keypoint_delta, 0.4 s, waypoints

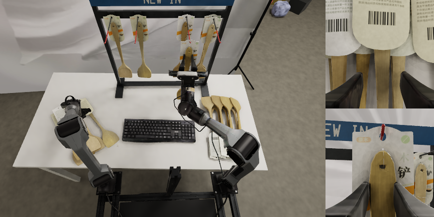R 113 546 580, 5 -39 92, 100 -2 -6, 27. L -516 958 493, -33 94 12, 78 20 59, 45. Camera 1016, 0 86 51, 100 0 0

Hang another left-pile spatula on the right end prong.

R497500512531499499476501502 L500516497501501495501500495
